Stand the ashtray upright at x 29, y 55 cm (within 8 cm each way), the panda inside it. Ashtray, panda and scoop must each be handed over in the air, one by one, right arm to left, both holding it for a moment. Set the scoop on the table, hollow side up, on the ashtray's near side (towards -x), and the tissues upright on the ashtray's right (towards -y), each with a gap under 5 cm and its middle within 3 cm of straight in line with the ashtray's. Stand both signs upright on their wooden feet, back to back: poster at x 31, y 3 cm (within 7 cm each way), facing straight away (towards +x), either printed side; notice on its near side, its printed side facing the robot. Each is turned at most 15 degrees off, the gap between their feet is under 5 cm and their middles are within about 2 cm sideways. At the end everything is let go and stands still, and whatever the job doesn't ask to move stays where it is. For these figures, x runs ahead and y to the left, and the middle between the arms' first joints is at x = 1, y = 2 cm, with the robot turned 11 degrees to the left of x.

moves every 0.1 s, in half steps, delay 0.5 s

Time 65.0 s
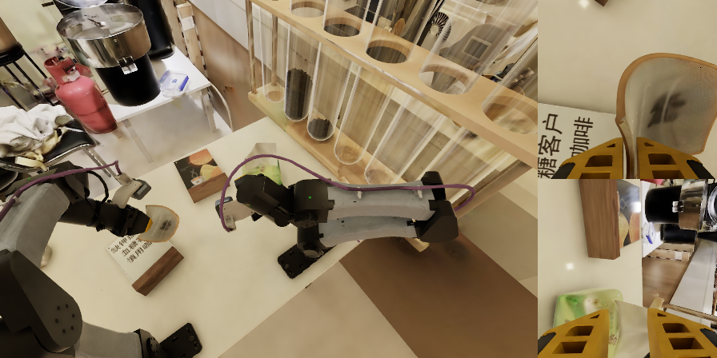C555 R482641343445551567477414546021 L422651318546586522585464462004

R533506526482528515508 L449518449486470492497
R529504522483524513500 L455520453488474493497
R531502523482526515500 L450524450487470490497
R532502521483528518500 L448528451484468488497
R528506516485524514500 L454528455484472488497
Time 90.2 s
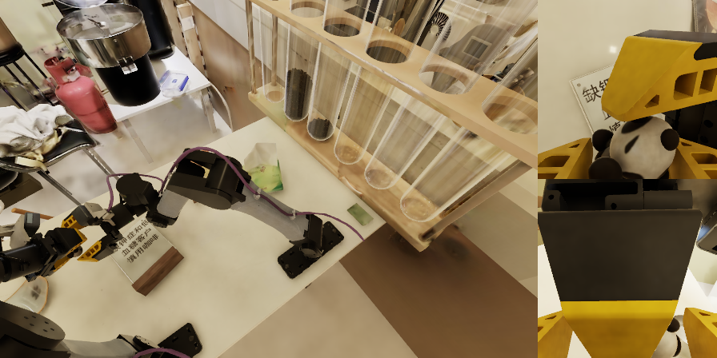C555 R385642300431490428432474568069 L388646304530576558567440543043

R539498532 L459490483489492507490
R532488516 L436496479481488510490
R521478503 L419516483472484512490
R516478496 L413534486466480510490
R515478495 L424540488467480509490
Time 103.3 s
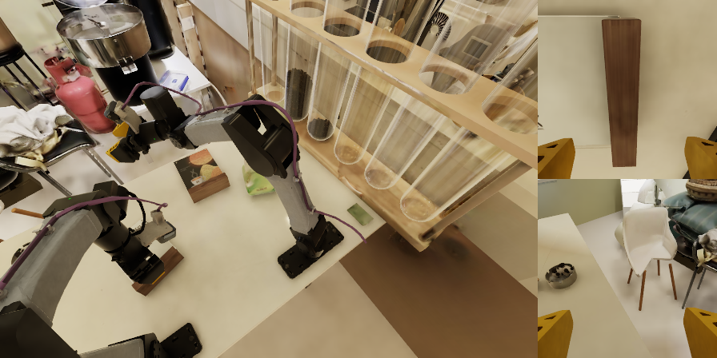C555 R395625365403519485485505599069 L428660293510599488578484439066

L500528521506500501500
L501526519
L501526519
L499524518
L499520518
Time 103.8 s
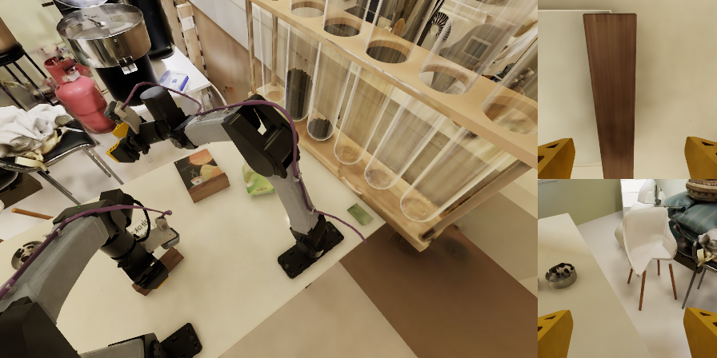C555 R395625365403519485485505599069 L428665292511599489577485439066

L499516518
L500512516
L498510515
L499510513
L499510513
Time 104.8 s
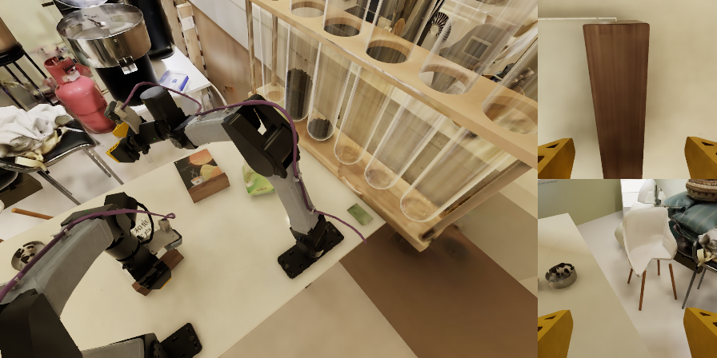C555 R395625365403519485485505599069 L428669293510599490577486438066

L500500500500498500478
L500500500500498500478
hold
hold
hold
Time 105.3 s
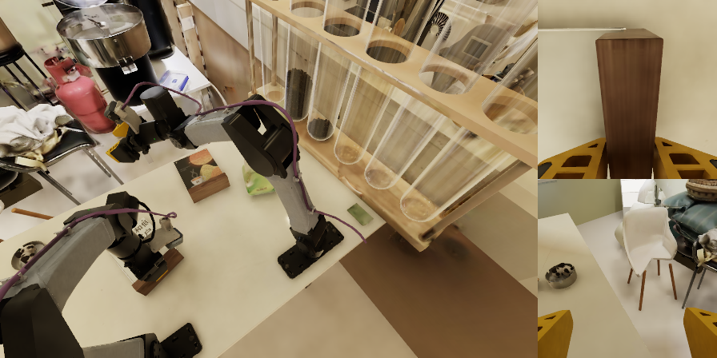C555 R395625365403519485485505599069 L428669294510599491577486438023

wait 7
R509490496499498497500 L500492500
R516482493496496495500 L500482500
R540460484488492489483 L500462500502500501490
R562434473483486485483 L500442500503500502490
R578406462480482486490 L501434503509502508490
R582386450481480489500 L499432506516504512490
R579388444481478489500 L498438508520504514490
R577402436482476487500 L492450507524506519490
R581416432480474486500 L488460509527506525490
R583426428481474484500 L485468510530506529490
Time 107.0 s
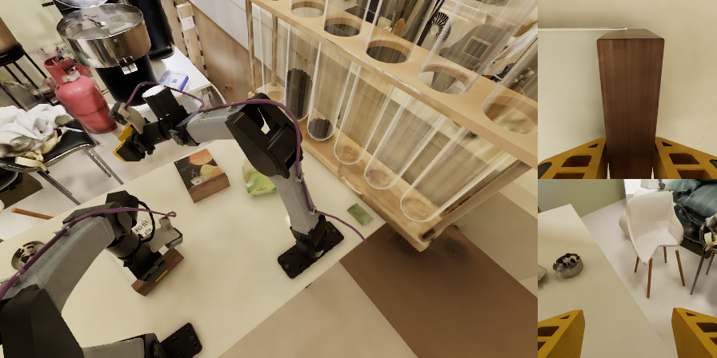C555 R399626364405527482485513598053 L429668294510599490577486438023

R586436423483474485500 L481478512533506531490
R589442418486472485500 L477482519536506533490
R584450419487472486500 L476480525537506531490
R585466422488472484500 L474476533543508534490
R587482421488472481500 L473472538546508536490
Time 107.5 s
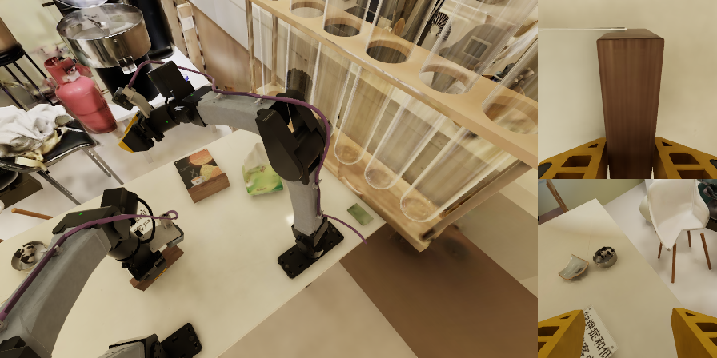C555 R412613357410533470479528594053 L431661295505600502574497433023

R580486431488474484500 L473472538544506532490
R572488440490476485500 L473466542549506535490
R566488446491476488500 L473464547555506537490
R553482457494480494500 L476460549560510540490
R541478466494484499500 L475452555565508540490
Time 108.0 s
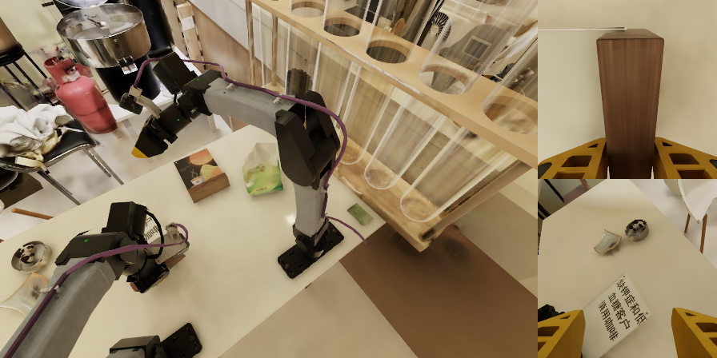C555 R426612346422543455473541587053 L432662293493598517567518428023

R527472474494488503500 L476444565568508542490
R518468481494492506500 L478436570570508543490
R515464483494494506500 L481426577572508544490
R512464484494494506500 L484418579571506541490
R511464485494494506500 L483416573562500533490
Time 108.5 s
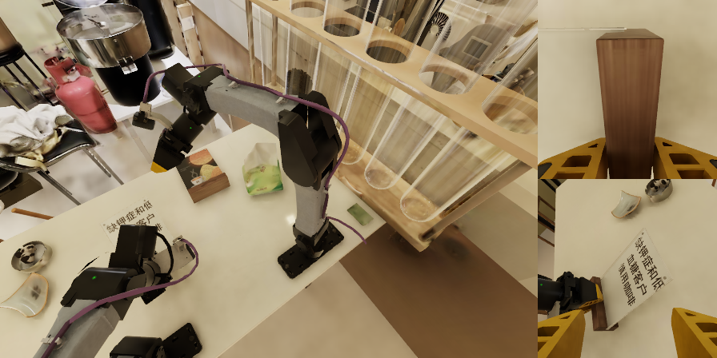C555 R434617339432550447470547583053 L432663293483592536557539428023

R511464485495494509500 L485414570556498528490
R508470486494496506500 L486414564551496523490
R507480488495498504500 L489418558550496522490
R505484491 L489420554546496520490
R503486495 L488424549544494516490
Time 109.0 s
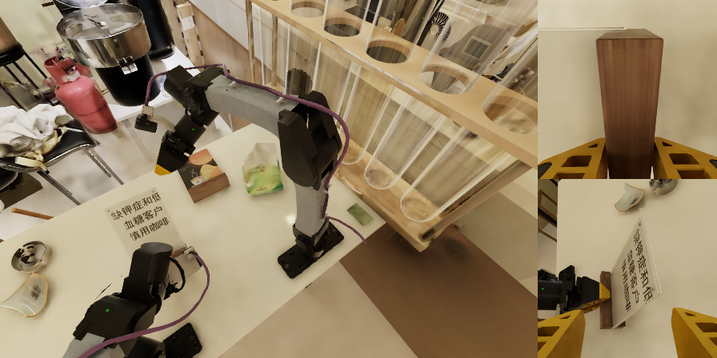C555 R436617338433551446469547583053 L432663298474576559538565434023

R504488498 L488422549542492515490
R503490499 L491424548540492514490
R500494500 L490426545537492512490
L487428539536490509490
L485434533533490507490
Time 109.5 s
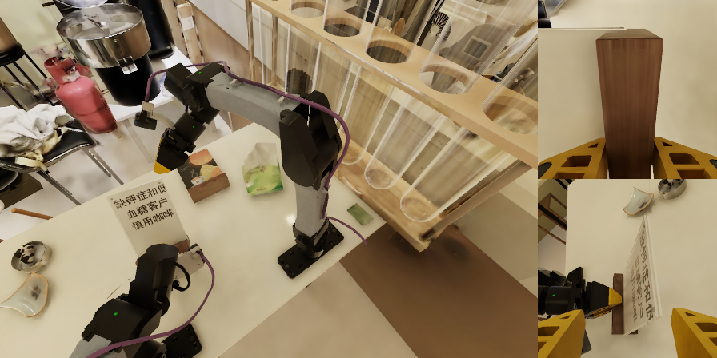C555 R436614337433548443467549580053 L433660304470565570527576441023

L486436529532490505490
L487436530532490505490
L487434530532490505490
L488438528531490502490
L491446523525492501490
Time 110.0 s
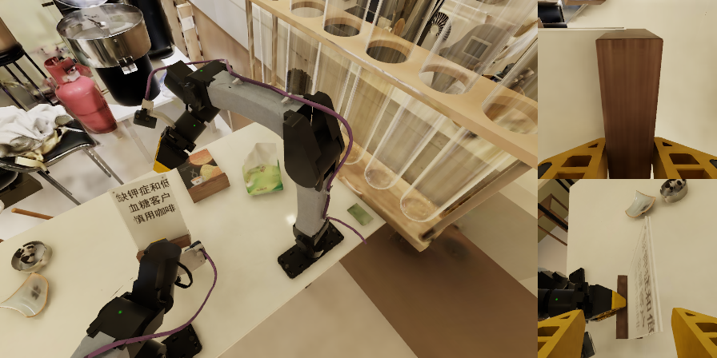C555 R437613337433548443466548581053 L433658306469560573522580444023

L496458519519494499490
L499472513513496498490
L501480510508498498490
L502484508506500497490
L503488506
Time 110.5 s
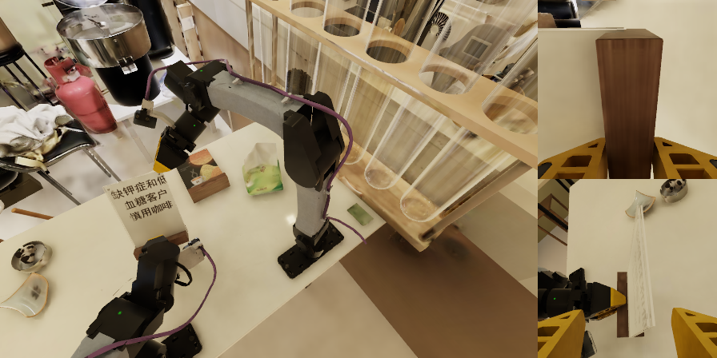C555 R437613337433547443466548581053 L432654308465553577521585451023

L504492505
L502494504
hold
hold
hold
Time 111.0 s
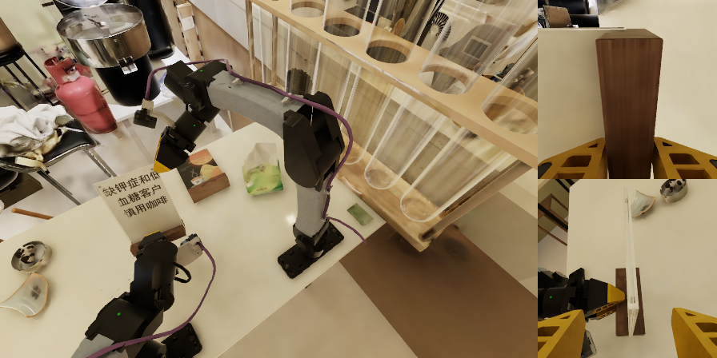C555 R437613337433547443466548581053 L431651310463549579522587456023

hold
hold
hold
hold
L503502499
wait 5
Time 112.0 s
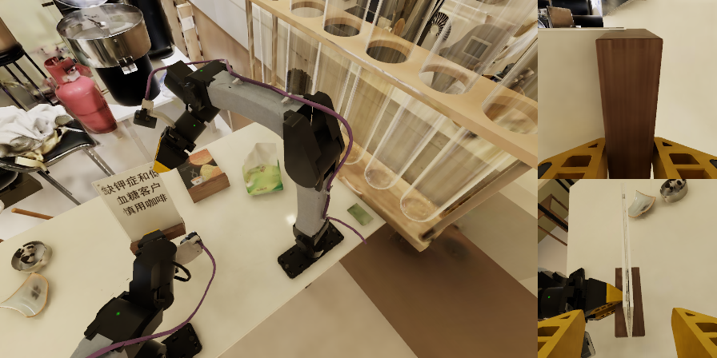C555 R437613337433548443466548581053 L432650310464549580522587457023

R495506497
R488508493
R476516486498500503500
R468522479
R469524477
R472516481500502504500
R475512488501502505500
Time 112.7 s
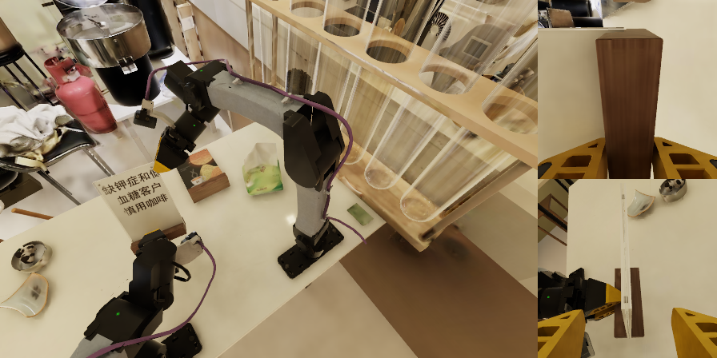C555 R437613337433548444467549581053 L432650310465549580522587457023

R479514488501502505500
R479510488503500506500
R482510487
R482508487
R485510486
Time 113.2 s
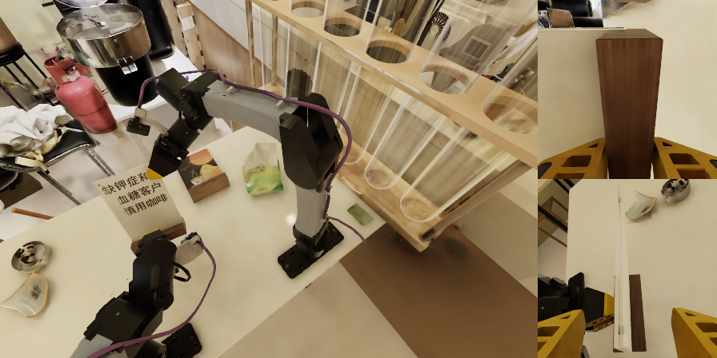C555 R432616333432547443467550580053 L432650310465549580522587457023

R488510489
R492508493
R496506495
R498504496
R499506495
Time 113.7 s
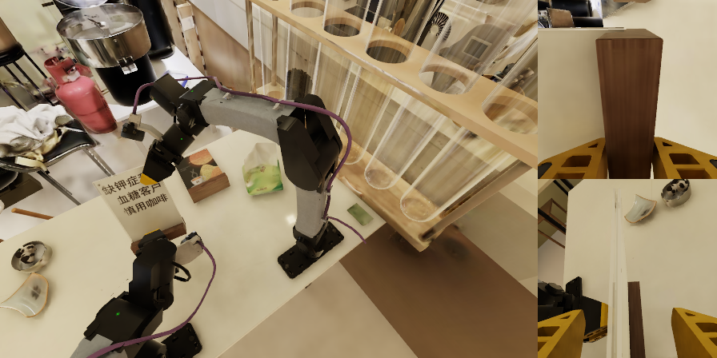C555 R429618331432546443466549580053 L432650310465549580522587457023

R499506495
R499504495
R498500496501500503460
R498498499501500503460
R500498500500500500467
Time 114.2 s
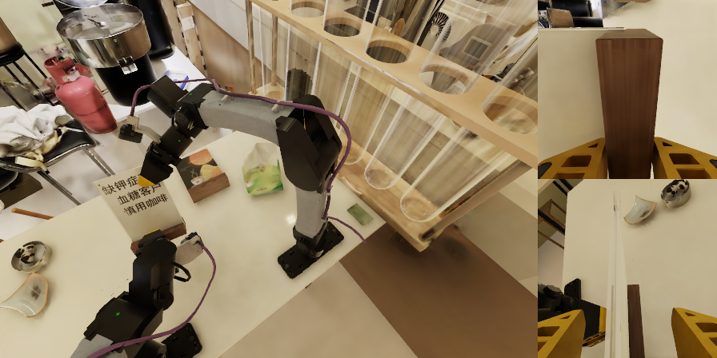C555 R428618331431546443466549580053 L432650310465549580522587457023

R499500502500500500486
R499502506501502498495
R499502506501502498495
R499502506501502498495
R500502504
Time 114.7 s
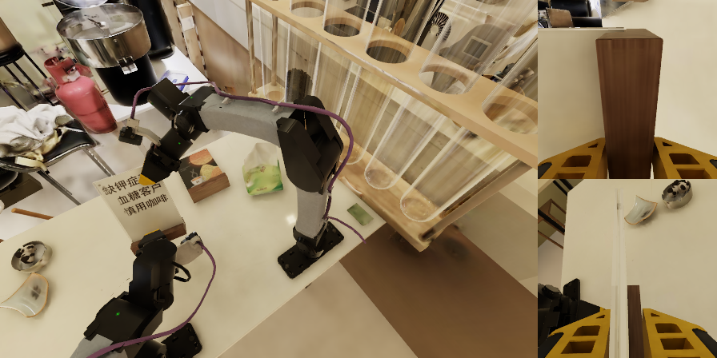C555 R428618329431545443465548580006 L432650310464549579522587456023

R498502503
hold
R498502503
R498502503
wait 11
L500500500500500500523
R499502502 L500500500499500502523
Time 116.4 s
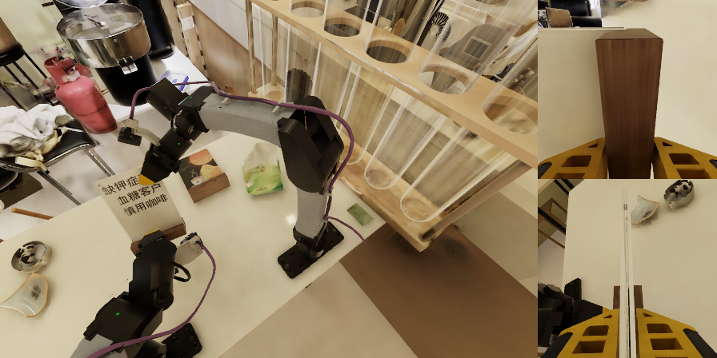C555 R428618329432545443465548580006 L432650310464549580523587456023

L501500498499500502520
R502488492495496504495 L500506493
R503486490496494507495 L505500480495500501500
R503486490496494507495 L509494468
R513482494499494506495 L513486457495498501500
R522480499499494506495 L511488449493496500500
R547480495507494511495 L500508449486492504500
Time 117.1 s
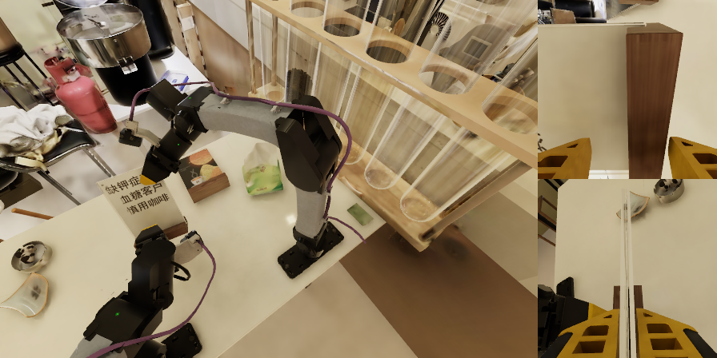C555 R427621331432549446469547583006 L432649311465547581523588458045

R567478488514494515495 L488524454483490506500
R587488470526494520495 L474520464479486504500
R597500457532492521495 L469508473479486500500
R578508462531492518495 L471502478482488499500
R563522474537494519495 L464488482478486494500
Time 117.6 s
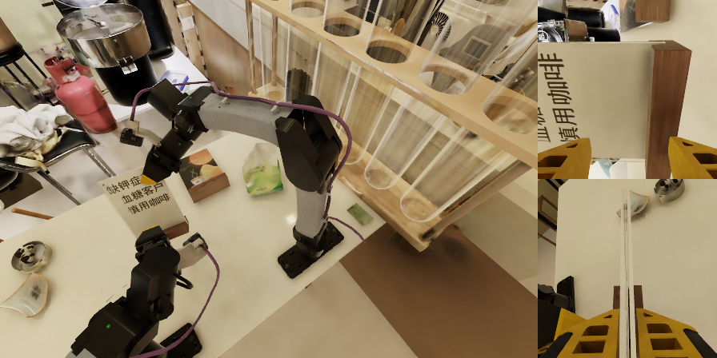C555 R428621332432549446469547583006 L437642308469543585523590462045

R558534480541496521495 L462478482472486488500
R557540482539498520495 L465472484471488486500
R547530486537498519495 L474476489466494483521
R535522492536498521495 L480484491463500481521
R531524495535498520495 L482480494459502479512
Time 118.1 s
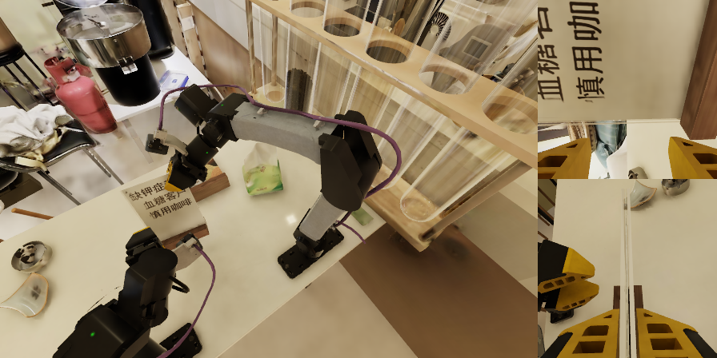C555 R443620326429550450463534587006 L434636305465544582526589463045

R520518498528498516495 L496500491463506483500
R512512500522498513495 L503506502461512480500
R505506503518498513495 L505508512458512476500
R506508501516498512495 L498496520460510474500
R506506501515498511495 L507504539460516470500
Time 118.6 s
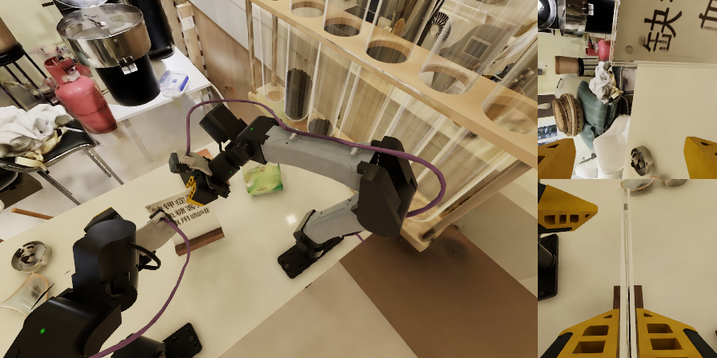C555 R455628321425553459460514591006 L424618306458552575542584465065

R502502504513498510495 L516522548456520465500
R500500504513498510495 L519534543456520465500
R500500504511500509495 L528548547456520465500
R500500504511500509495 L534562545454520464500
R500502504509500508495 L536568546454520464500
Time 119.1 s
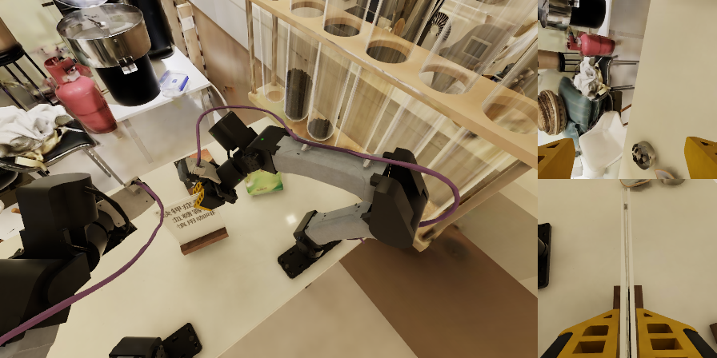C555 R457630321424553462459508591006 L420608314464564568550575457065

R500500504508500507495 L538582543453518466500
R498500503507500504495 L544590535453518466500
L548594533453516466500
L543578513459514471500
L547580507461512472500
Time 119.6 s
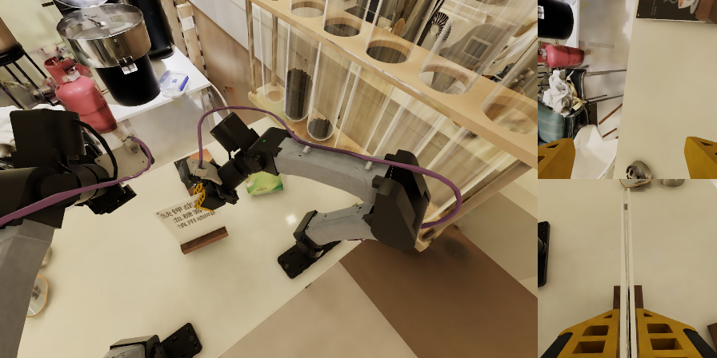C555 R458630321423552463459505591006 L421608330480578559556558441065

L553584505459512471500
L559594514455512469500
L557590505456512472500
L562594497456510472500
L564590493456508472500
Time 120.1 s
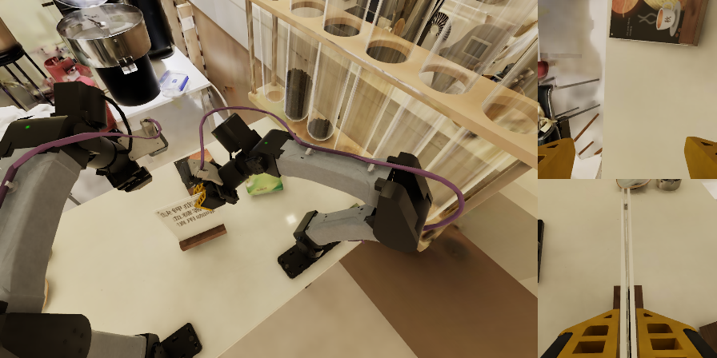C555 R457630321422552464459501591006 L423618342491588547558543431065

L570596499454508471500
L563590491456506472500
L563594483454504471500
L567592481454504471500
L571594486454504471500
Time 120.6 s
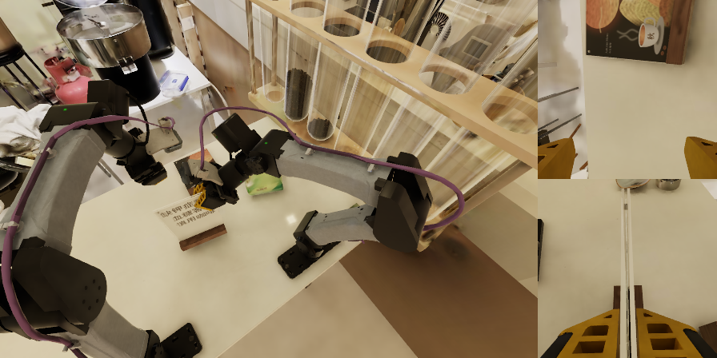C555 R457630321422552464459501591006 L429629351502593536556529422065

L566590478455502474500
L561586471455500474500
L555574465458500476500
L551566465460500477500
L548564461460500477500
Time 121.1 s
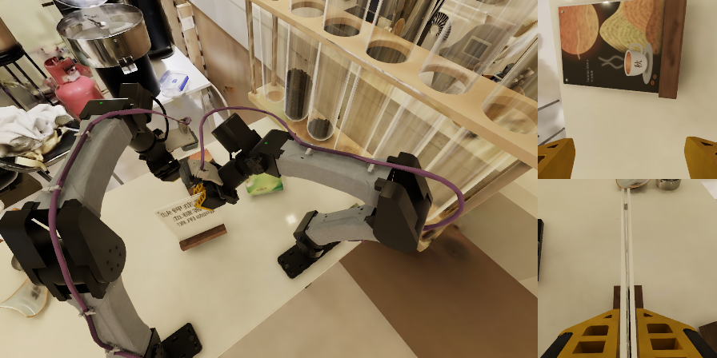C555 R457630321422552464459501591006 L437641360511596526554516417065

L546560457461500480500
L542558452461498480500
L536548449463498483500
L536548449463498483500
L535548451463498483500
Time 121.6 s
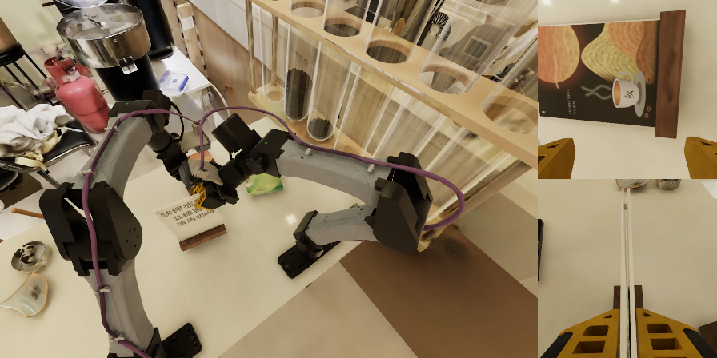C555 R457630321422552464459501591006 L443649364517597519553507415065

L537552452462498482500
L537554452462498482500
L535550448462498482500
L532544445463498483500
L530538444465498484500
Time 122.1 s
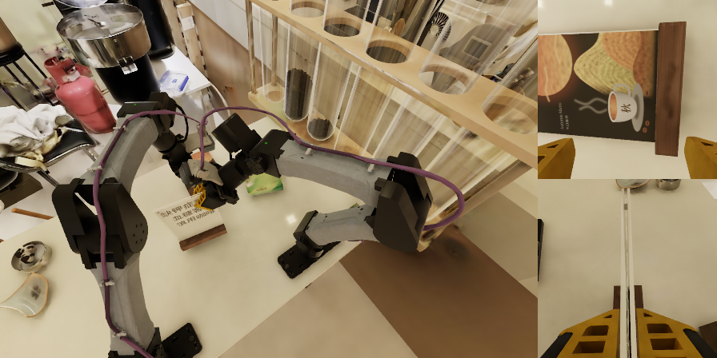C555 R457630321422552464459501591006 L445652365519597517552505415065

L530538444465498484500
L529538443466498487500
L528538444466498487500
L524534447468498488500
L516528452473498491500
